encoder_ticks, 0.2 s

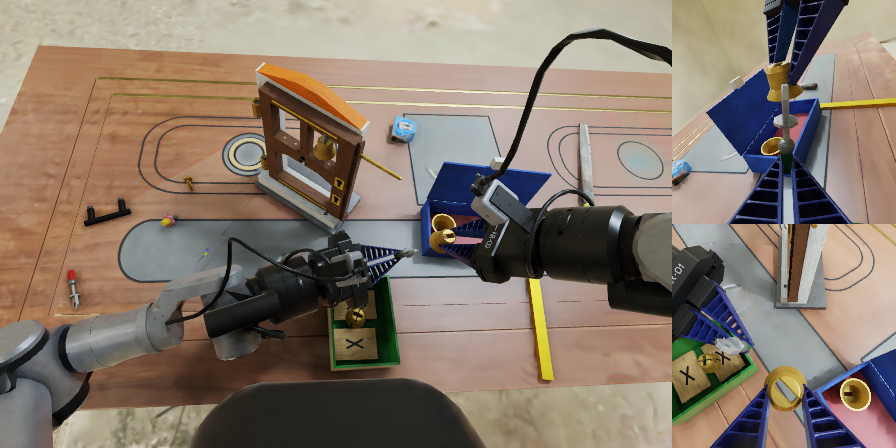R joints -33 -126 27 -122 31 -41 39, 360 -243 207, 39 54 -74, 83 -56 3, 27. L joints -48 39 -57 -117 24 15 78, 353 -171 157, 30 -95 -7, -92 -27 -29, 9. Camera 141 -7 723, 43 -10 -90, -5 -99 9
1671,616,2352,662,2402,1581,2490,27,1497,2496,1403,713,2317,2221,2932,9

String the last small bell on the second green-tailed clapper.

1632,603,2368,648,2374,1565,2465,0,1503,2498,1403,722,2338,2203,2918,0
